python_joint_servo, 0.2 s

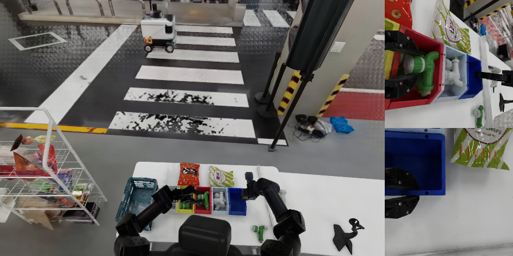R joints -46 -37 43 -62 -87 67 -34, 496 -324 67, 18 0 -98, -2 -100 0, 10. L joints -36 29 -58 -75 10 11 -37, 487 -3 89, 24 -72 -65, -97 -18 -16, 41. Camera -100 46 1386, 70 1 -72, 3 -100 1
right.servo_j([-0.801, -0.653, 0.750, -1.084, -1.515, 1.171, -0.601])
right.gripper.move(0.010)
left.servo_j([-0.622, 0.505, -1.004, -1.301, 0.177, 0.198, -0.644])
left.gripper.move(0.041)

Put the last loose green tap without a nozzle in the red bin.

right.gripper.move(0.000)
left.servo_j([-0.620, 0.509, -1.003, -1.310, 0.178, 0.202, -0.643])
left.gripper.move(0.053)
